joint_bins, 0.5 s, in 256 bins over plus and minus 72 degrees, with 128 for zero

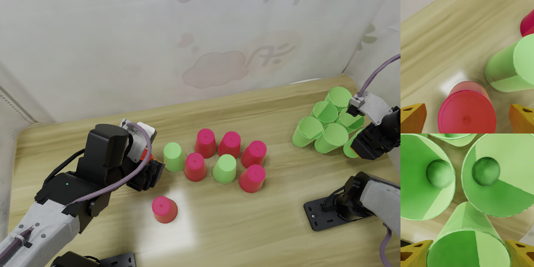R joints -35 57 42 -71 -6 -60, 131 -381 95, 12 5 -99, 43 -90 1, 58. L joints -35 64 32 -23 3 4, 226 141 80, 44 -37 -82, -65 -76 0, 69. Camera -5 61 713, 37 -10 -92, -25 -97 0

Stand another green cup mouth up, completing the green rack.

128 128 124 132 128 128 130 128 128 128 128 128 128 189
